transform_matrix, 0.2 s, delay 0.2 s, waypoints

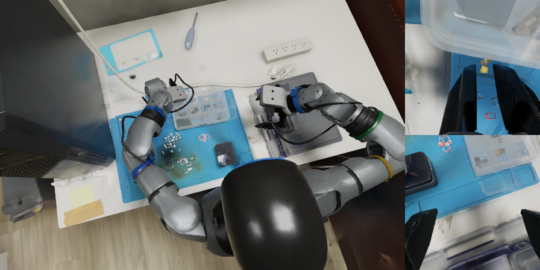R 239 -118 118, 16 59 -79, 96 -28 -2, 81. L 333 174 12, -4 7 -100, -97 -25 2, 16. Camera 78 84 709, 21 -4 -98, -20 -98 0
right matrix: 0.233 0.960 0.155 0.239 0.756 -0.279 0.592 -0.118 0.612 -0.020 -0.791 0.118; gripper: 0.081
left matrix: 0.246 -0.968 -0.041 0.333 -0.966 -0.248 0.067 0.174 -0.075 0.024 -0.997 0.012; gripper: 0.016

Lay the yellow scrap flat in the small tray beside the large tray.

right matrix: 0.235 0.958 0.163 0.239 0.755 -0.286 0.590 -0.118 0.612 -0.015 -0.791 0.118; gripper: 0.082
left matrix: 0.244 -0.969 -0.030 0.337 -0.966 -0.246 0.077 0.175 -0.082 0.010 -0.997 0.014; gripper: 0.015
